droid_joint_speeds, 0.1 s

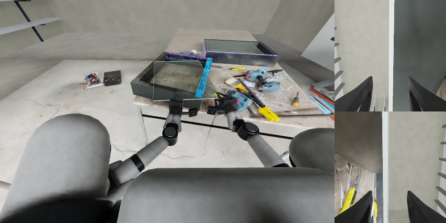R joints 13 38 -1 -117 -61 -4 1, 589 -227 108, 97 25 1, -1 1 100, 40. L joints -1 22 -46 -110 -79 36 -1, 573 -1 105, 98 -20 0, 0 -1 -100, 40. Torso joints 615. Base. Camera 63 61 525, 70 -1 -71, -1 -100 0

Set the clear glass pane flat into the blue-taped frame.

[0.00, -0.01, 0.00, 0.01, -0.01, -0.01, -0.01, 0.56, -0.01, 0.00, 0.02, 0.01, 0.02, 0.00, 0.01, 0.55, 0.000, 0.000, 0.000, 0.00]
